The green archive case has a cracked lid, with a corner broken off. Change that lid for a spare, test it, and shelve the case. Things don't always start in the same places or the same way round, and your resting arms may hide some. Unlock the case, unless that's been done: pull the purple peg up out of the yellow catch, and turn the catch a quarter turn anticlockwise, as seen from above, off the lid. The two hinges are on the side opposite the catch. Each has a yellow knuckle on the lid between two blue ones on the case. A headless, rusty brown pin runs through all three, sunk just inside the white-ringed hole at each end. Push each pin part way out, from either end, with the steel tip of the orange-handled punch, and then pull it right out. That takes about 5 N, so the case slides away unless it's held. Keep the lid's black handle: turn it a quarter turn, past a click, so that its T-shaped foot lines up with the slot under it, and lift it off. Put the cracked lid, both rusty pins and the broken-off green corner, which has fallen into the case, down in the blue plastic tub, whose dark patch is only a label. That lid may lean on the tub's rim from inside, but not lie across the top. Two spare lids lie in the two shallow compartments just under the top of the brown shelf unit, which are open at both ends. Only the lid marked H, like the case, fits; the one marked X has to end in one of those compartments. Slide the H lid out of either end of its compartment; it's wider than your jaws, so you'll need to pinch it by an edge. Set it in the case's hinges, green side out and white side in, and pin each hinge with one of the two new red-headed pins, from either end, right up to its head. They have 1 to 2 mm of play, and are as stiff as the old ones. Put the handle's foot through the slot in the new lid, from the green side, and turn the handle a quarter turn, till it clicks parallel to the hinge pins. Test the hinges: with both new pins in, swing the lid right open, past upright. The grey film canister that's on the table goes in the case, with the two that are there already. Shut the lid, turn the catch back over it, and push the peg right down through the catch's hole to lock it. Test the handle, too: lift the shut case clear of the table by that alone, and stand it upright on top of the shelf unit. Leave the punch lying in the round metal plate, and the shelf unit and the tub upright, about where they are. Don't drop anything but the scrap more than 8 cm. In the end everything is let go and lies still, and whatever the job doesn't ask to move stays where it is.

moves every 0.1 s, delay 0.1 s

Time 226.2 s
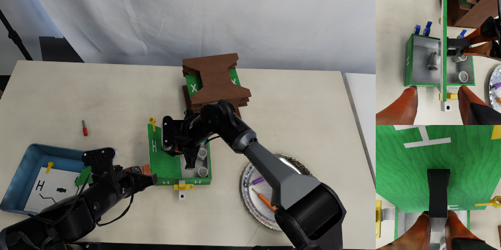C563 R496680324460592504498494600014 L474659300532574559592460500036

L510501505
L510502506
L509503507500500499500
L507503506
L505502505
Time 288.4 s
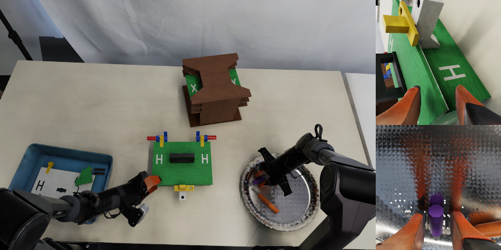C563 R566721310460590484538500407023 L481704304574551543461586466030

hold
hold
hold
R501500500500501500480
R501500499500500500480
R500500499500500500488
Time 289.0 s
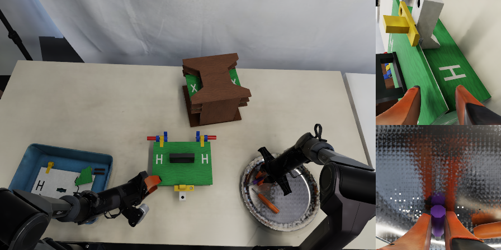C563 R566721310460590484538501407012 L481704304574551543461586466030

R500500499500500500488
R500500499500500500488
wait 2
R500491499
R500484499
R500480499
R500481499
R500482501
R501484501
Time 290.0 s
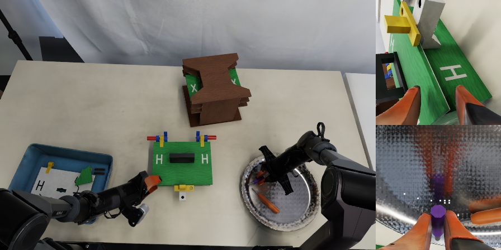C563 R566716310460590484538501407012 L481704304574551544462586466030

R501485501
R501486501
R501486501
R501485501
R501487501
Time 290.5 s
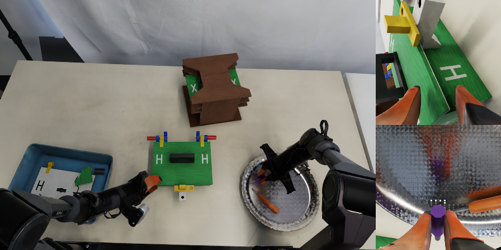C563 R566712310460590484538500407012 L481704304574551544461586466030

R501490501
R501493501
R501495501
R501495501
R501496501
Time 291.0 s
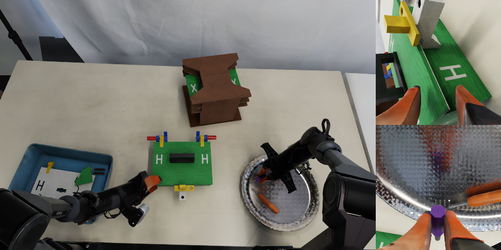C563 R566711310460590484538501407012 L481704304574551544461586466031

R501497501
hold
hold
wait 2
R492501509507498500490 L500497501498500499500
R484501518513495501490 L500493501497501498500
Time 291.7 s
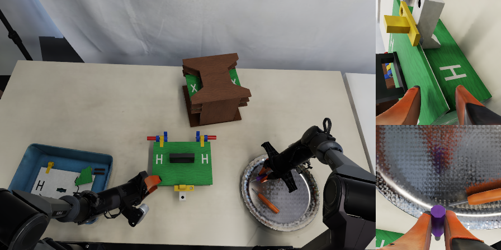C563 R566710310460590485538501408012 L481704304574551544462586466031

R477501527520493500490 L500488502494502496500
R471502530523492501490 L501486501492503495500
R470500530525493500490 L501482503490503493500
R472499530525493499490 L501478505489502491500
R474496529526494498490 L500473508487502489500
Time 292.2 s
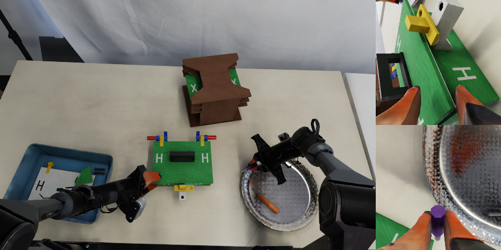C563 R558709321462592506546525415012 L481699305578550537466584458031

R476494528526494497490 L501469511486501488500
R478492527525495495490 L501466513484500486500
R481491526525496493490 L501463514482500484500
R484490523525496491490 L501463516481499483500
R488489521524497490490 L500464517480498484500
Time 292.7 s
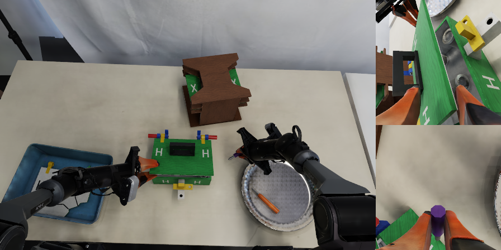C563 R548706332466588533556547432012 L481687311585544529479578441031

R493488517523498487490 L500468520479496485500
R497487514523499485490 L499472522478495485500
R500485511522500484490 L499477524477493486500
R503484509522501483490 L498480526477492487500
R505480507522502484490 L498483529477491488500
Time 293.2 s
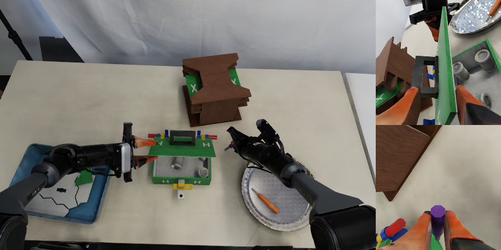C563 R545701338479579558567554450012 L482674321590534526499561421031

R506478505522502483490 L497485531478491489500
R510476501520503482490 L497488532478490490500
R513476498519504480490 L497491533477489491500
R520477493517505478490 L497495534477488493500
R524478489516507477490 L496499536477487494500
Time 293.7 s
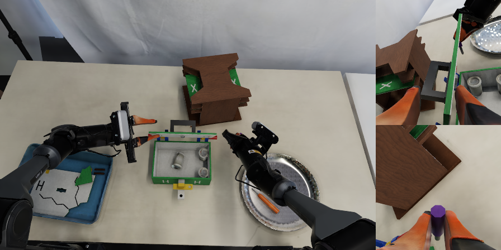C563 R546692339496563577579549464012 L482667334591530529518535408031

R529480484513508476490 L495503537477486496500
R532481481511509475490 L495506537477486498500
R533484479507509476490 L496509532480488499500
R531487480505509479490 L497510524484491500500
R527490482503507483490 L498511517488493501500
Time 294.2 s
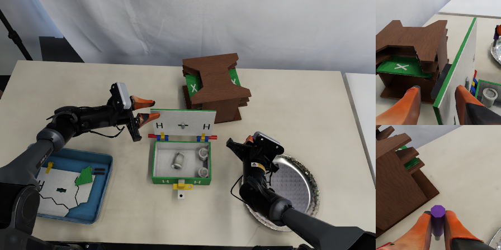C563 R555683332520548585588529463012 L481665348586535537537508407031

R521493486502506486490 L499510511491496501500
R517494488501505488490 L500509506494498501500
R515496489501504490490 L500509503496499501500
R515497490500504491490 L500508501
R514497491500504491490 L500508501
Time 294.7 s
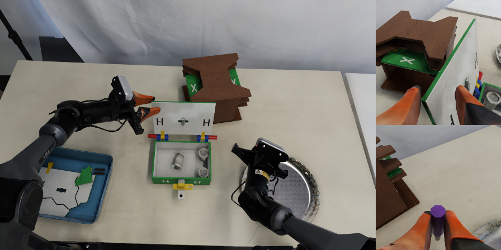C563 R561681328531543585589518458012 L481666352584537539542500409031

R513497491500503491490 L500508501
R513497491500503491490 L500508500
R512497491500503492490 L500507500
R510498493500503494490 L500505500
R508499495500502495490 L500503500
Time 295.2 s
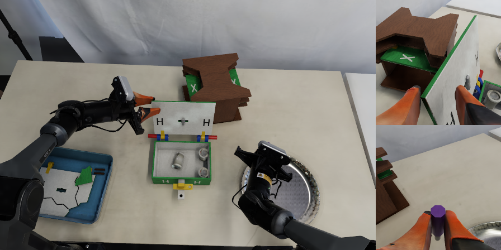C563 R563679325536541584589512456012 L480667352584539539542499409031

R507500496500502496490
R506500497500501496490
R506500497500501496490
R506500497500501496490
R505500497500501497490
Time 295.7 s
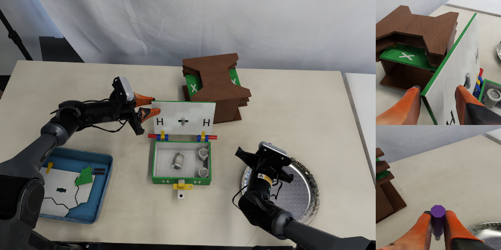C563 R564679325537540583589510455012 L480668352584539538542499409031

R503500498
hold
hold
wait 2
L502499493506505500500
L504497487511510500500
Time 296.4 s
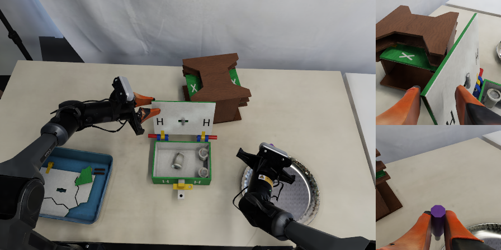C563 R565679324539540583589508455012 L480668352584539538542500409031

L504497477516515501500
L503498470518516500500
L502499465520516501500
L500498463522514501500
L499499463523514502500
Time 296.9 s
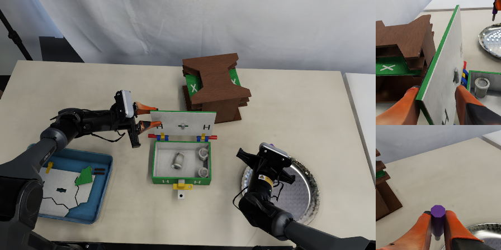C563 R565679324539540583589508455012 L482670342589535528522519404031

L498501463524513503500
L498505464524512505500
L498507465523511506500
L498511468523510507500
L499513469523509508500
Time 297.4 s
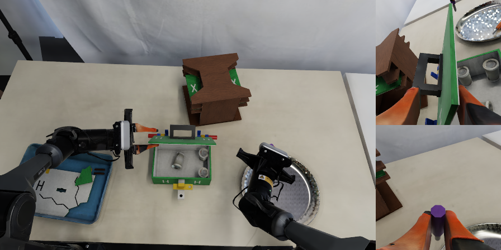C563 R565679324539540583589508455012 L482674327592534520501548412031

L500517470523509509500
L499521473523507510500
L499524476523505511500
L499526479523503512500
L499527482523502513500
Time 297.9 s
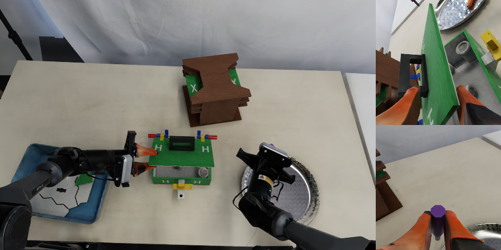C563 R565679324539540583589508455012 L481684315589541519482571432031

L499528485523501513500
L499527488521499512500
L498526490520498511500
L498522493517497509500
L497521495515497508500
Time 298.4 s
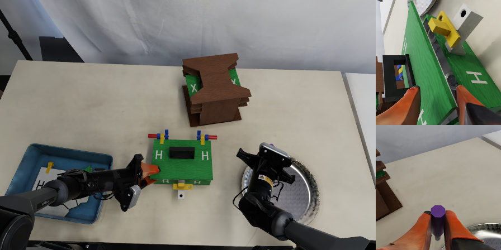C563 R565679324539540583589508455012 L481696308582549529467583455031

L497518497511497507500
L497516498509497506500
L498513499507497504500
L498511499506497503500
L498505499504498501500
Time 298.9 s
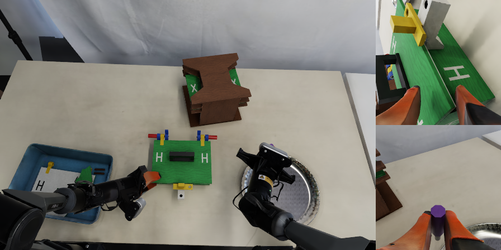C563 R565679324539540583589508455012 L481703307577552538460585466031

L498501499
L498500499
L499501498
L494497495
L490494493
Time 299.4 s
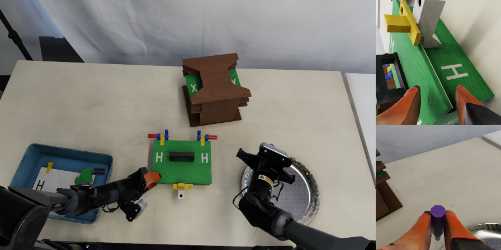C563 R565679324539540583589508455012 L480704307576551540459586468031

L488492492
L488491492
L489493493
L490495494
L491496494
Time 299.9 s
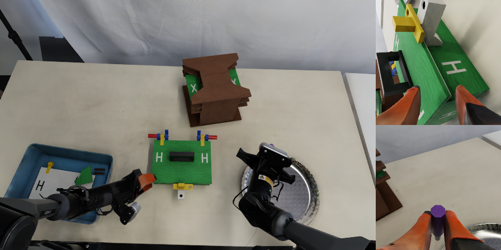C563 R565679324539540583589508455012 L477701305577550540460586469031

L491496494
L490496494
L491498495
L494499496
L496500498
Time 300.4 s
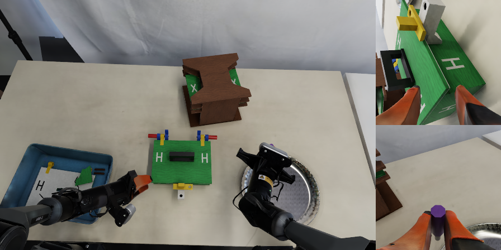C563 R565679324539540583589508455012 L474699303577550540460586469031

L497500499
L497500499
L497500499
L497500499
L498501499
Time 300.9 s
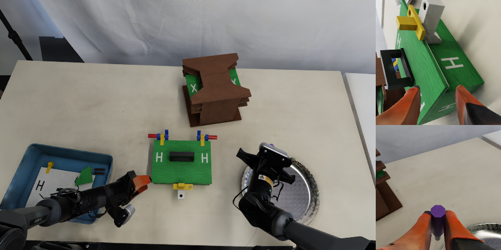C563 R565679324539540583589508455012 L474699303577550540460586468031

hold
hold
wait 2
L495502510497493501500
L490504519493487502500
L485505527490480502500
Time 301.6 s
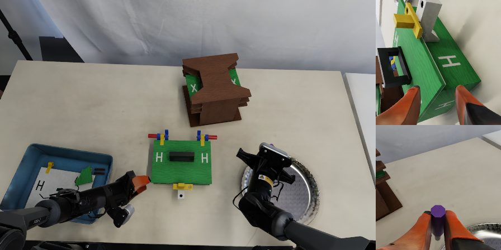C563 R565679324539540583589508455012 L472700303575552541460585465031

L484503532489477501500
L484502532489476500509
L484500530489476499509
L485499527489476498505
L486498525490476497500
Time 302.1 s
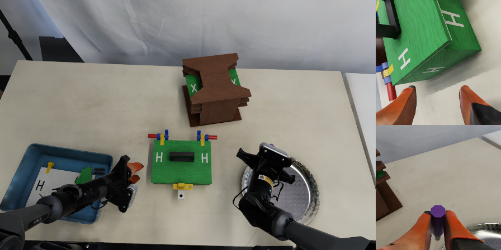C563 R565679324539540583589508455012 L465703314558562553471576442039

L487498522490476496500
L487497520490475495500
L488496517489476494500
L489496515489476493500
L492496511489477492500
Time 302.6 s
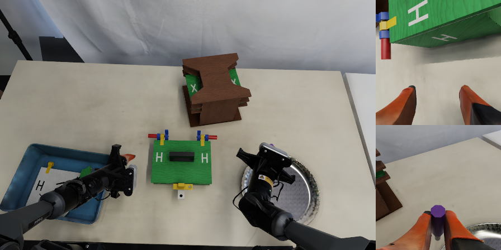C563 R565679324539540583589508455012 L459704321541570559496566425039

L493496509489477492500
L494495507489477492500
L495494506489476492500
L496494505490477492500
L496494504490478492500
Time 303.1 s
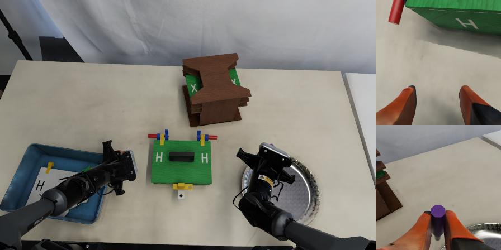C563 R565679324539540583589508455012 L455704323528577558527551419039

L495493503491477492500
L495491503491476491500
L496491502491476491500
L497491500492477492500
L498491498492477492500
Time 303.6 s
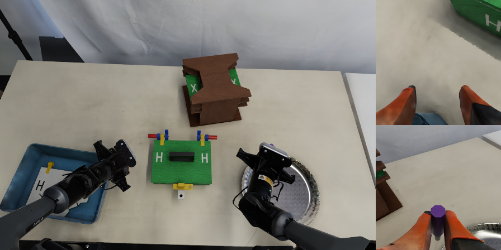C563 R565679324539540583589508455012 L452702323515583554560535428039

L499491497493476492500
L501491494492477492500
L502491492492477492500
L504491489491477491500
L506491487490477491500
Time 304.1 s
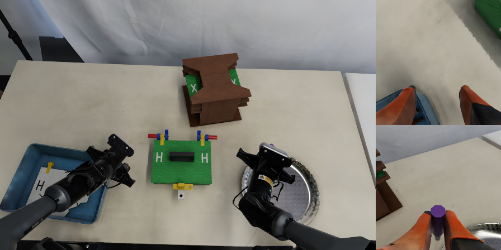C563 R565679324539540583589508455012 L450700319505588546583522448039

L508491485489477491500
L509491483489478491500
L514490482489479490500
L519488482489480490500
L531484489491484491500
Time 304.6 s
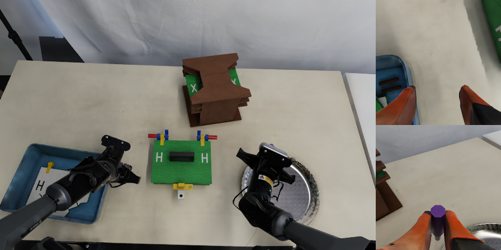C563 R565679324539540583589508455012 L452698313502594534595508471039

L540481495492488492500
L543482499493492493500
L544485498493494494500
L545487496493495494500
L546487495493495494500
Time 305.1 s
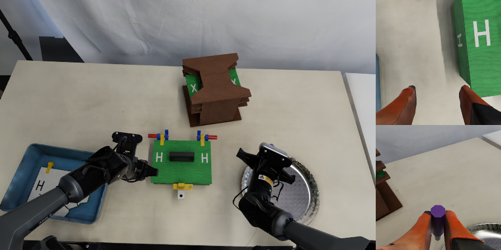C563 R565679324539540583589508455012 L467691311507596526599497486039

L536490495495497496500
L536490492494497496500
L539489489494497497500
L544488487493497496500
L535491489494498497500
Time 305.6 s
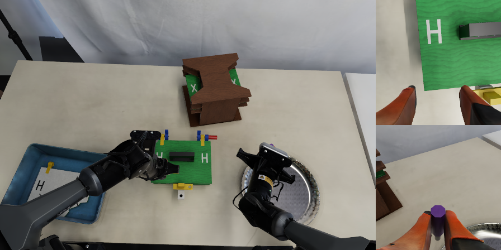C563 R565679324539540583589508455012 L482686308511597520599491491039

L535492486493498497500
L535493484493498498500
L536494484493498498500
L528496486494498498500
L520504490494499500500
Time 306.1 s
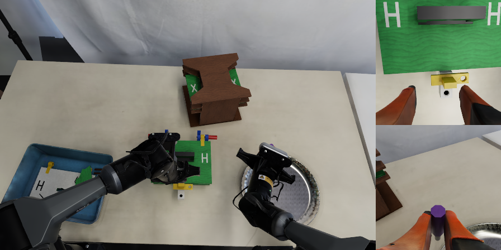C563 R565679324539540583589508455012 L495683303513598513599487495039

L514510492495500502500
L512514493495500503500
L510511494496500503500
L508509496497500502500
L506508496497501502500
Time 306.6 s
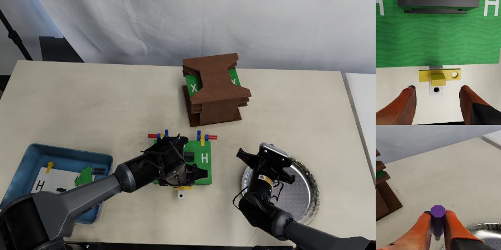C563 R565679324539540583589508455012 L498687301510599509599490498039

L505508497497501502500
L505509497497501502500
L505509497497501502500
L505507497497501502500
L505504497
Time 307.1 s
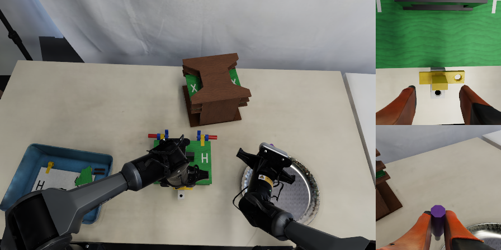C563 R565679324539540583589508455012 L498690301507600506600493498039

L505502497
L505501497
L505500497
L505500497
L504500497
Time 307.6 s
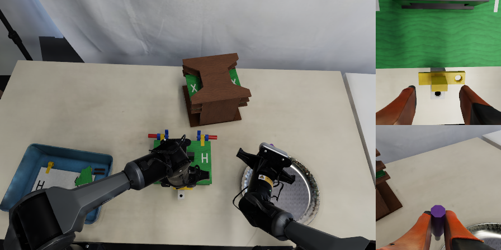C563 R565679324539540583589508455012 L499691301506600505600494498039

L502501498
hold
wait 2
L500506500499500501500
L500512499498500502500
L500511499
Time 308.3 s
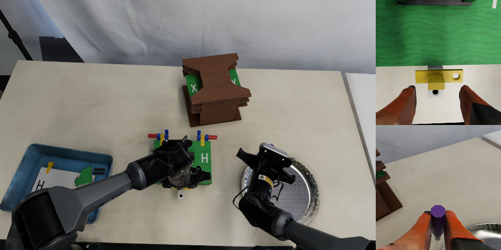C563 R565679324539540583589508455012 L499692300506600504600494498039

L499511500499500502500
L499511500499500502500
L499512499499500503500
L499511500
L499510500499500502500
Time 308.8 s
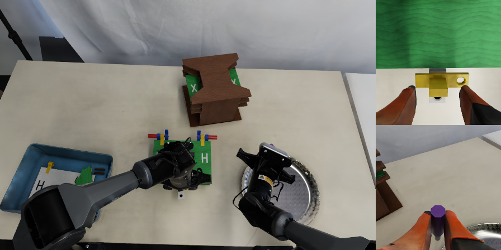C563 R565679324539540583589508455012 L499696299502600501600498498039

L499510501
L499510501
L499507502
L499505502
L499504501
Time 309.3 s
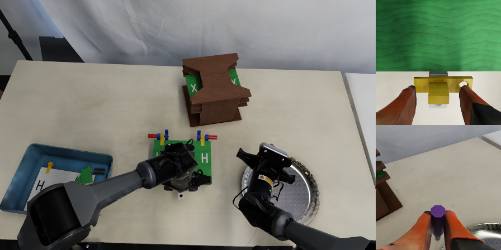C563 R565679324539540583589508455012 L499698299500600500600500498039

L499503501
L499503501
L499502501
L499501501500500500494
L499501501500500500494
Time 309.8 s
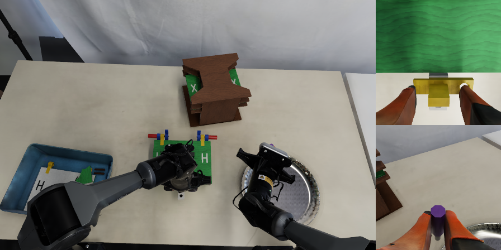C563 R565679324539540583589508455012 L499699299501600500600499498038

hold
hold
hold
hold
L500500500500500500489
L500500500500500501489
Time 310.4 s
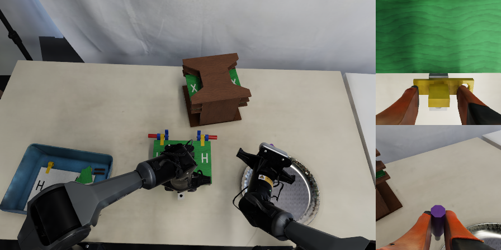C563 R565679324539540583589508455012 L499699299501600500600499498032

L500500500500500501494
hold
hold
hold
L501498501500500499476
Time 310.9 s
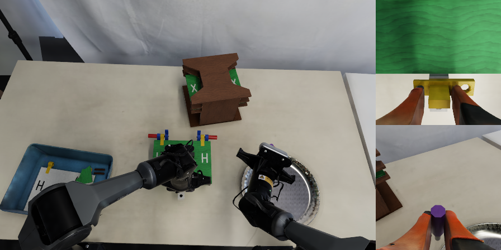C563 R565679324539540583589508455012 L499700299500600500600500498024

L501498501500500499476
L500499500500501500483
L500499500500500500483
L500499500500500500483
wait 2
L501499500500507500490
L500499500501514500490
L500499500501521500490
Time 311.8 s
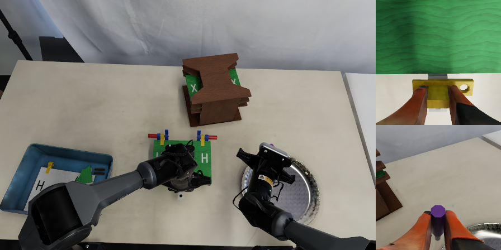C563 R565679324539540583589508455012 L499700299500600500600500495018

L500499500501524500490
L500499501501525500490
L500499501501525500490
L500499500501525500490
L501499500501525500490
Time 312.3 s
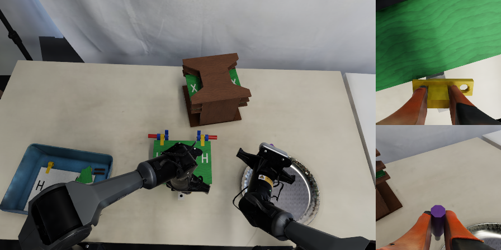C563 R565679324539540583589508455012 L499700299500600500593500464018

L501499500501526500490
L500499501501526500490
L500499501501526500490
L500499501501525499490
L500499501501525499490
